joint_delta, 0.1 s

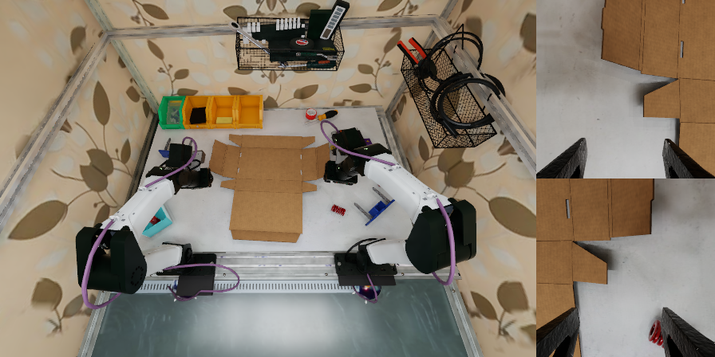R joints 16 80 58 -51 -4 23, 281 -211 126, 27 15 -95, -7 -98 -18, 51. L joints -6 71 44 -34 6 -8, 291 258 115, 46 -14 -88, -2 -99 15, 50. Camera -114 -4 840, 49 3 -87, 0 -100 -4

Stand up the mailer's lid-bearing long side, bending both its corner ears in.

R533531460590485541499 L459524445645510444499
